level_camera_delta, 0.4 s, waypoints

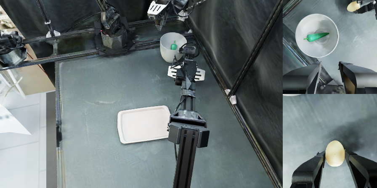R 187 819 642, 9 89 45, 98 0 -19, 32. L 81 636 798, 19 98 -8, -45 1 -89, 28. Camera 847, -1 82 57, 100 1 0

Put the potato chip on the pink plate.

R453453450503500500496 L499502499500500501501
